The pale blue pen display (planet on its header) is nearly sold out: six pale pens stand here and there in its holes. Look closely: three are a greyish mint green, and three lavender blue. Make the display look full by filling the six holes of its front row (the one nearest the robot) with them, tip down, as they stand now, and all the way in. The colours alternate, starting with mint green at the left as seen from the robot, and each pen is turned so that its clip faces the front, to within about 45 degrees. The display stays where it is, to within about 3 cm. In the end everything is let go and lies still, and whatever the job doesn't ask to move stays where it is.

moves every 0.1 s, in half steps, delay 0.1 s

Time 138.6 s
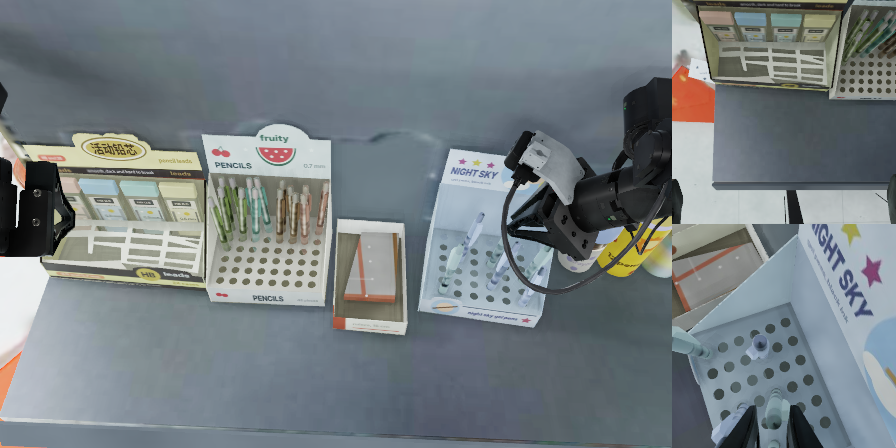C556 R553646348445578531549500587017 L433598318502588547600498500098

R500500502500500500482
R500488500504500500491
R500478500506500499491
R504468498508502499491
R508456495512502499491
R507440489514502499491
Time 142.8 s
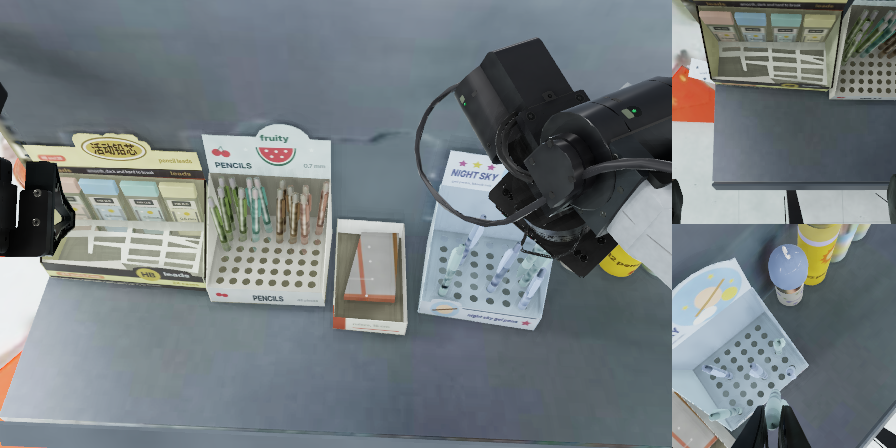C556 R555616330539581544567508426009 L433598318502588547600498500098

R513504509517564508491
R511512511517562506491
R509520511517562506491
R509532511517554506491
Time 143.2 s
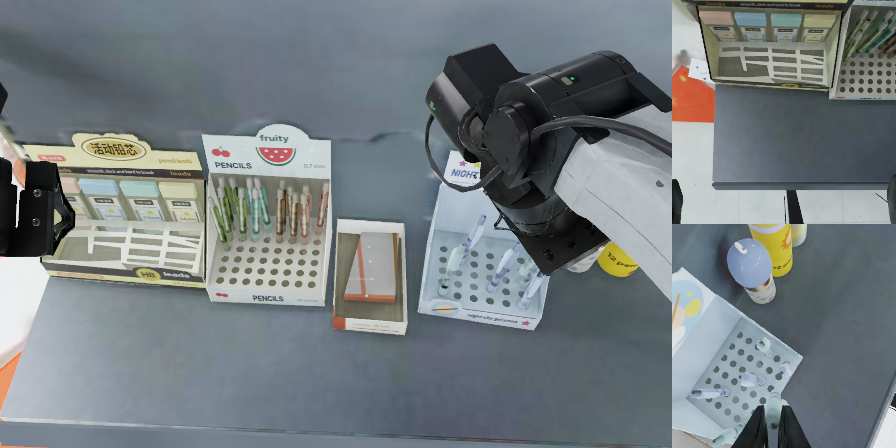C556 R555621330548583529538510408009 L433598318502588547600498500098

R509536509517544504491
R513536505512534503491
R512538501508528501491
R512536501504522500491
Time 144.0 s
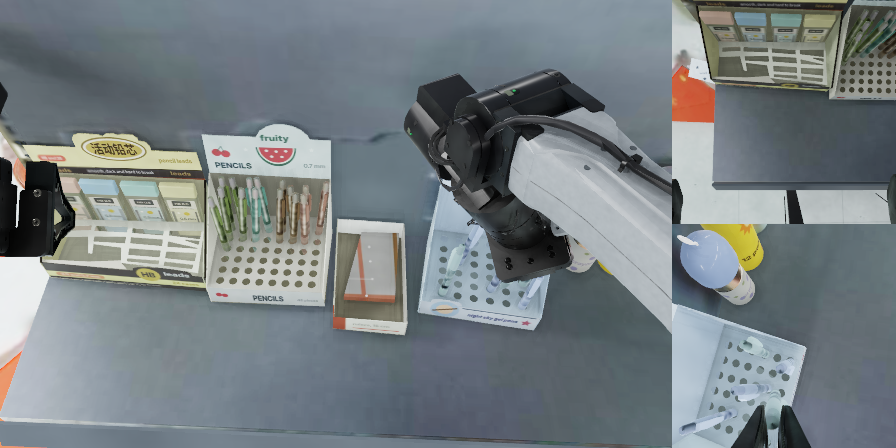C556 R555631331552583519512515402009 L433598318502588547600498500098

R512520503497504494491
R512522503495504494491
R512522503495504492491
R512516501497504494491
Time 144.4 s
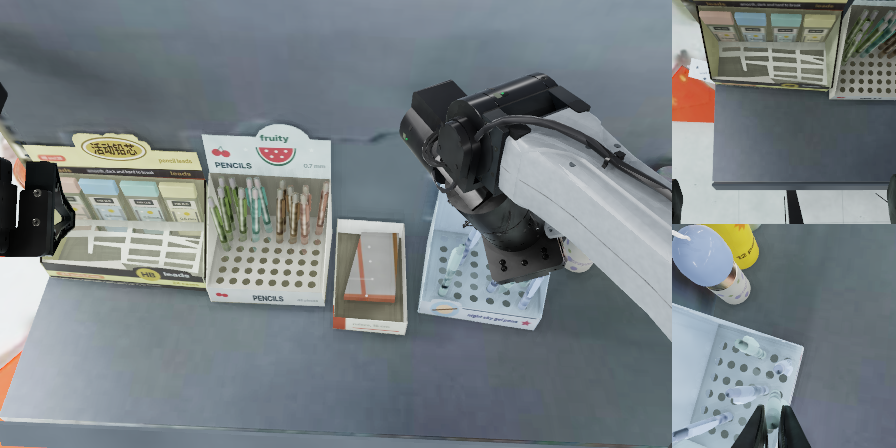C556 R554633331553583517511513401009 L433598318502588547600498500098

R512508501
R514502501
R514502501
R514502501
R514502501
R512502501
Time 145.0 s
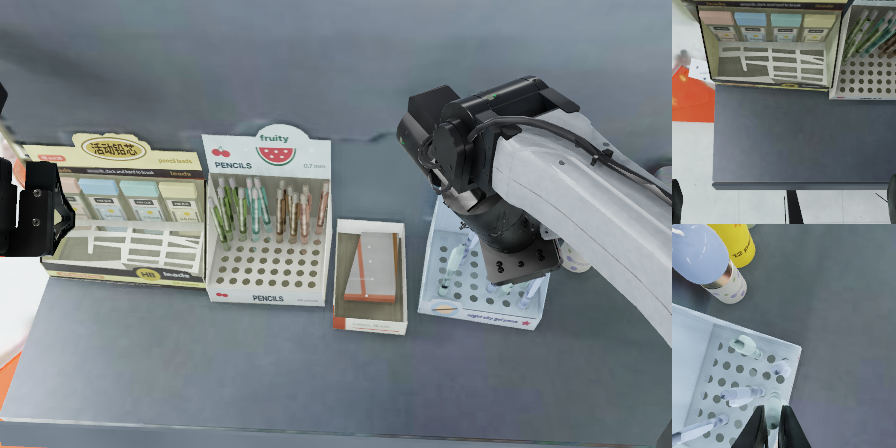C556 R554635331553583515511511401009 L433598318502588547600498500098

R510500501
R508496501
R506496501
R504496502
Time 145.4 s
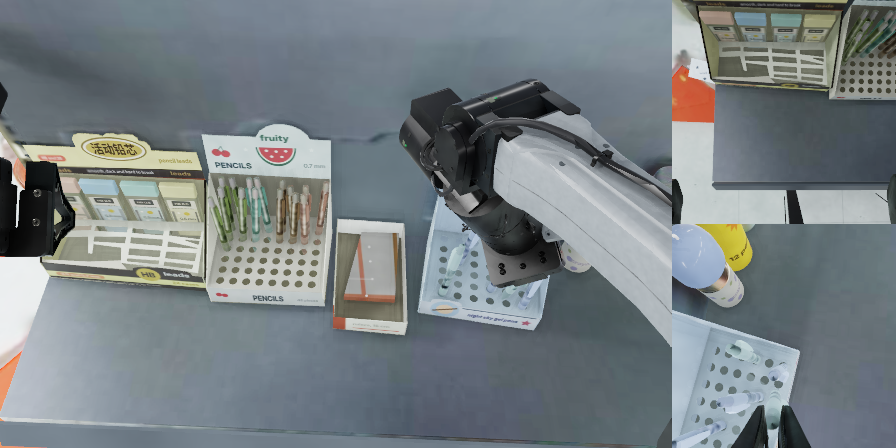C556 R555636331554583515510511401009 L433598318502588547600498500098

R502496502
hold
hold
hold
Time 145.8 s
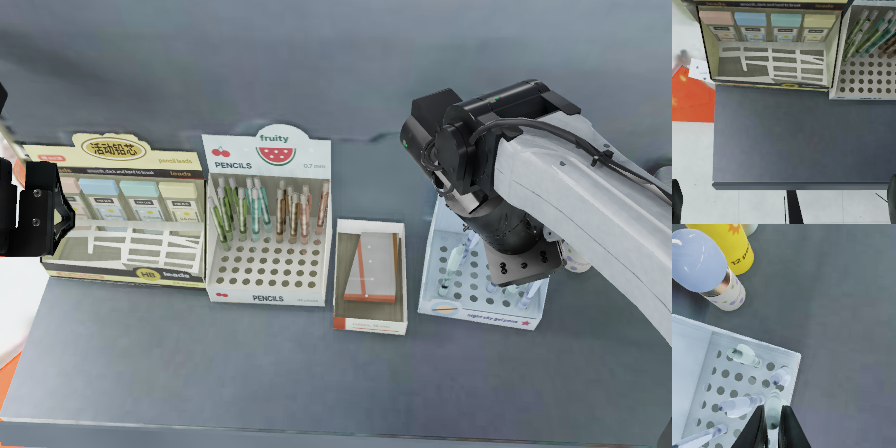C556 R556635331555582515510512401009 L433598318502588547600498500098

hold
R502500500
R504502502500502500491
R504506502
R502510500498500498491
R500510500
R500508498
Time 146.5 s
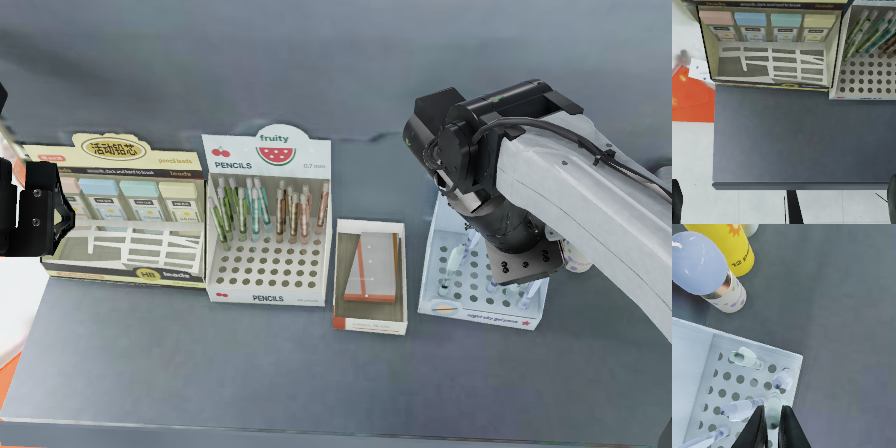C556 R557636331555582515509512401009 L433598318502588547600498500098

R498508500
R498508500
R498508500
R498508500
R498508500
R498508498
R498506498
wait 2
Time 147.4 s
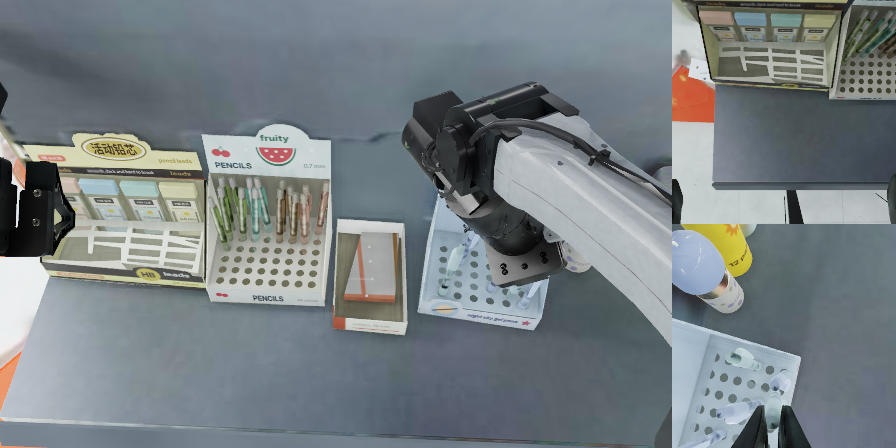C556 R557637331556582514509511401009 L433598318502588547600498500098

hold
R502504500498502500491
R502510500498502498491
R502512500496500498491
R500514500496500498491
R500514500496500496491
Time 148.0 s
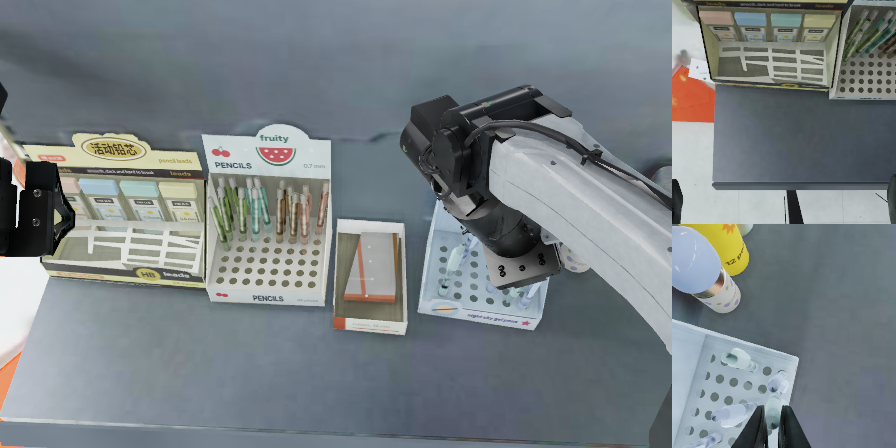C556 R557638331556582513509509401009 L433598318502588547600498500098

R500516500494500497491
R496514502
R492512503498498500491
R490508505
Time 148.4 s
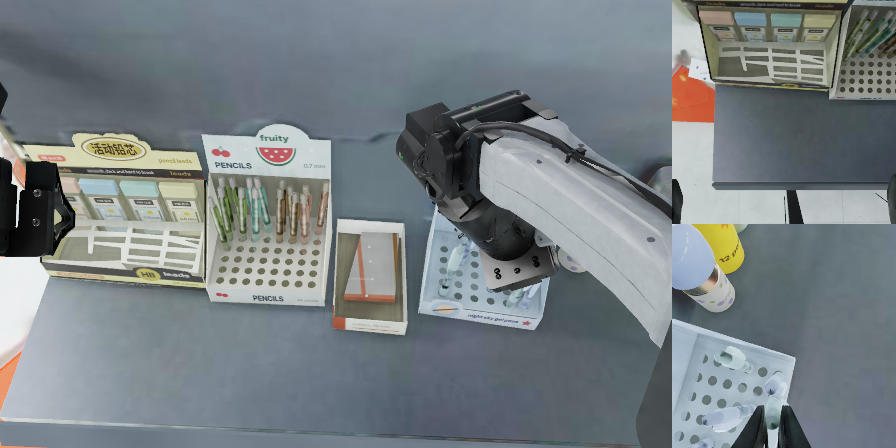C556 R557641332558581510509506401009 L433598318502588547600498500098

R492510505
R494514505498498498491
R494516503496498498491
R494516503
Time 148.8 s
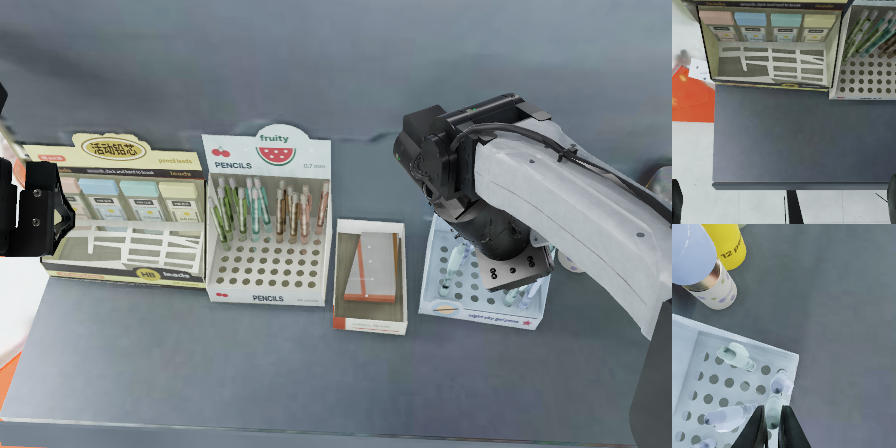C556 R556643333558581510509506401009 L433598318502588547600498500098

R496514500496498498491
R496512500494498499491
R496512498494498499491
R496510498
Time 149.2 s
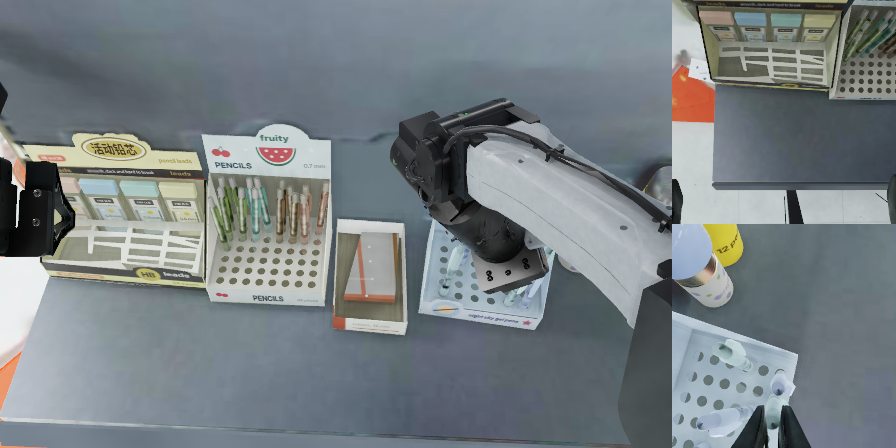C556 R556645333559581508509504400009 L433598318502588547600498500098

R496508500496498498491
R496510498
R496512498494498499491
R500500500500500500491
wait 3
R500500500500500500514
R500500500500500500508
R502482496504500502505
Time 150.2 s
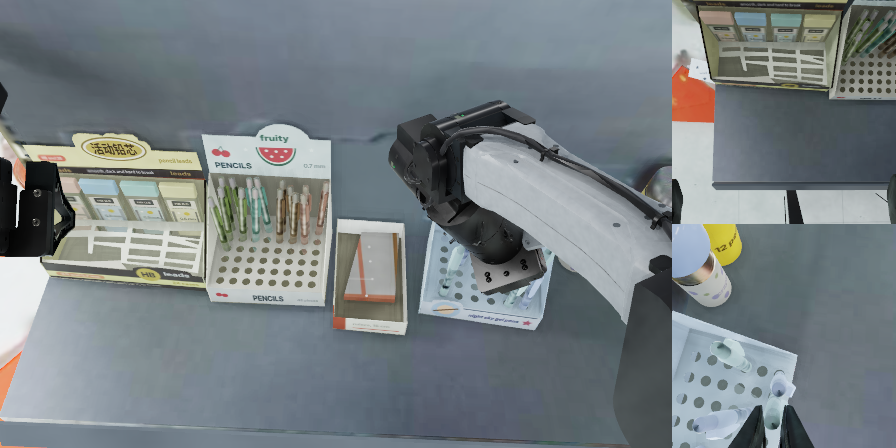C556 R556646333559580508509503400015 L433598318502588547600498500098

R501464492508500503500
R503442490515500507500
R503424488521498510500
R500434502513494513500
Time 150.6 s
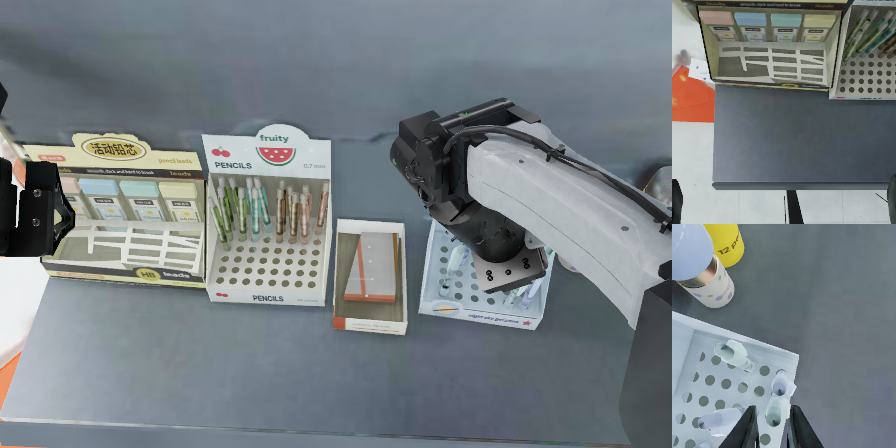C556 R556643333558581511509506401017 L433598318502588547600498500098

R498458516503488514500
R493480533492480519500
R492486541486474525500
R491490533488476523500
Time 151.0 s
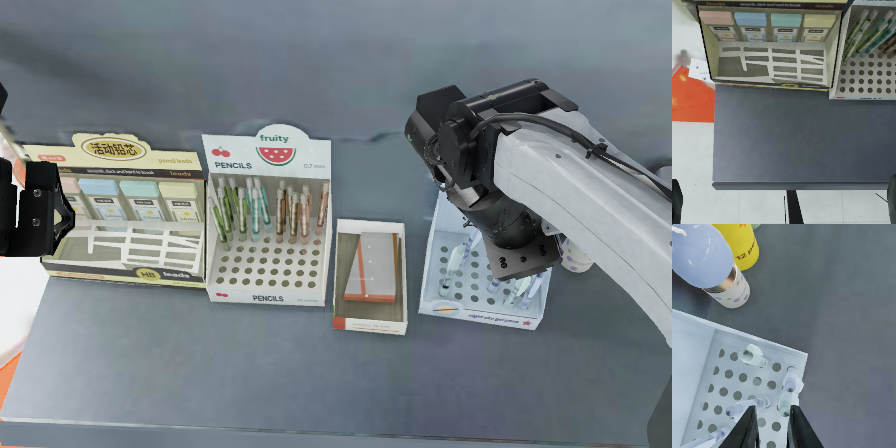C556 R557638335553584514512509401017 L433598318502588547600498500098

R487500527486474523500
R482500526486474523500
R483500528488474523500
R484498522492480519500
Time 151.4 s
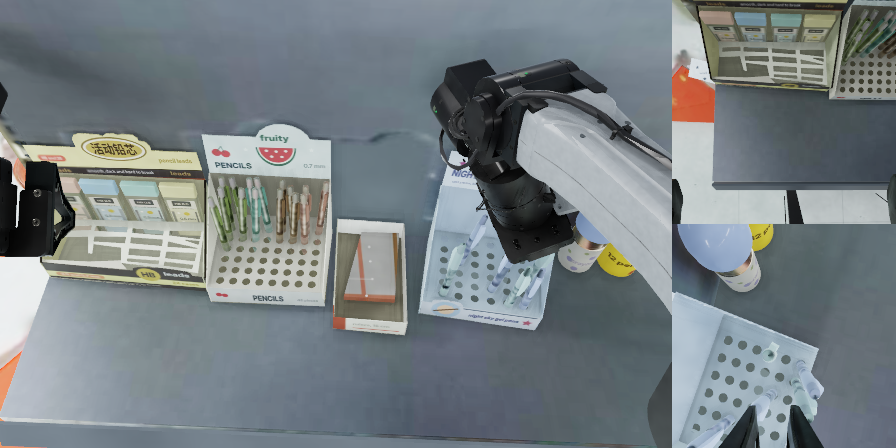C556 R557639338544589513520504402017 L433598318502588547600498500098

R483498514493486515500
R483500514497490510500
R485504514497492508500
R487504513497494506500
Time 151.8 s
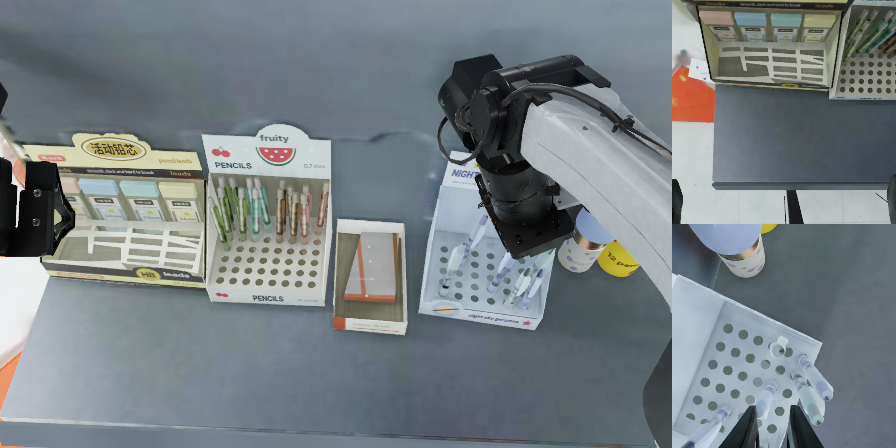C556 R556641339539591510525500403017 L433598318502588547600498500098

R489500513499494506500
R489492513503496506500
R489486511505496508500
R491486511505496508500
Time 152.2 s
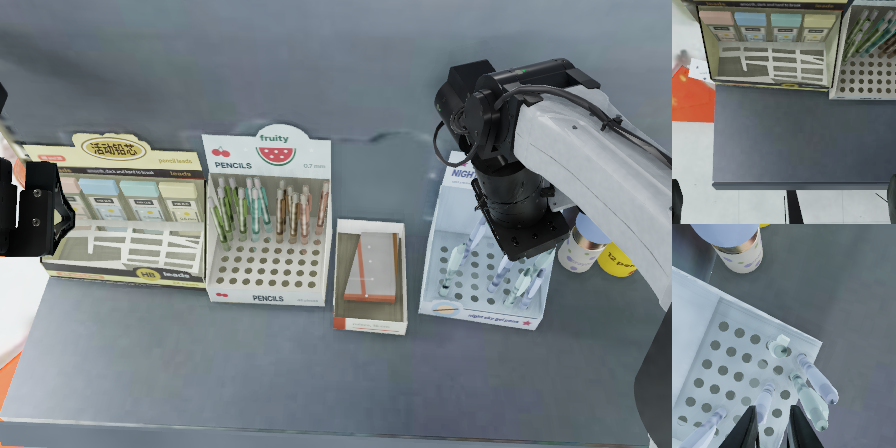C556 R556643340540591508526498403017 L433598318502588547600498500098

R491486511503496508500
R491486509503496506500
R493486509503496506500
R496492502
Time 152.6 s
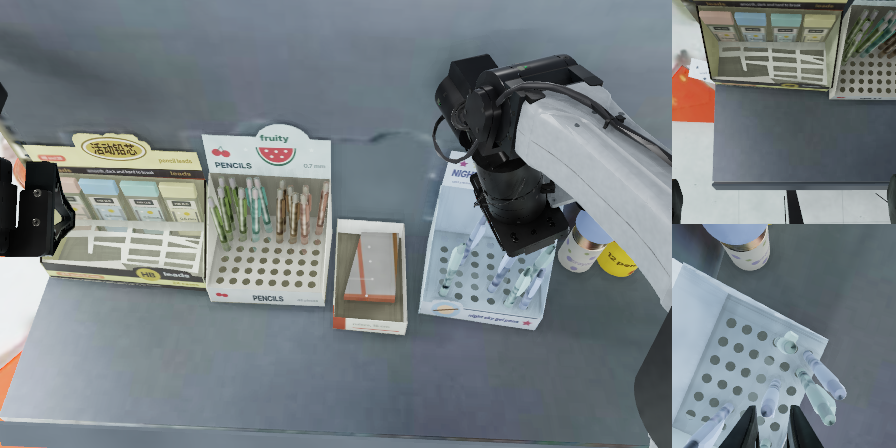C556 R555642341538592510527499404017 L433598318502588547600498500098

R498496500
R500496500
R500496500
R500496500
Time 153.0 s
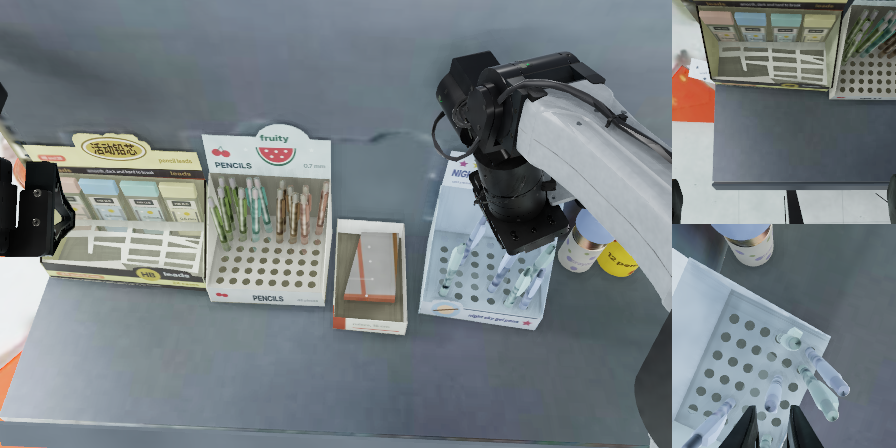C556 R555642341536593510528499404017 L433598318502588547600498500098

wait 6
R502506500500502498500
R502512502498500498500
R502518502494500499500
R504522502494500499500
R502526502492500497500
R500532500490500497500
R498534500490500497500
R498528500492500497500
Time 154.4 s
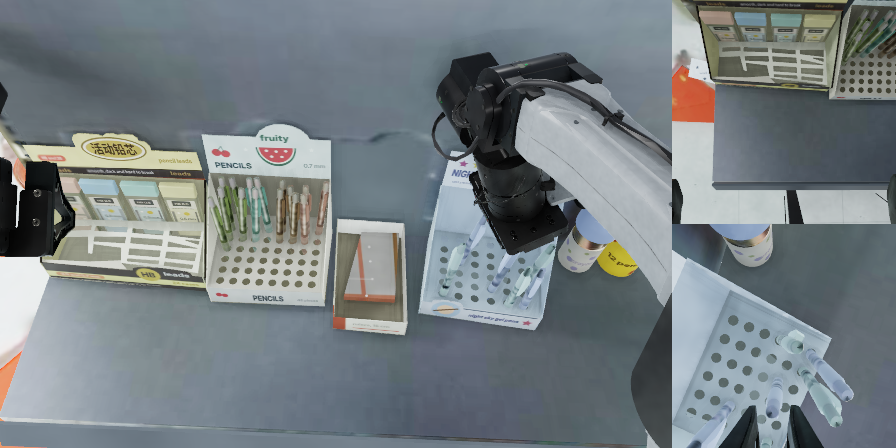C556 R555643341537593509528498404017 L433598318502588547600498500098

R500520500494500499500
R500518500
R498516500
R500516500
R500516500
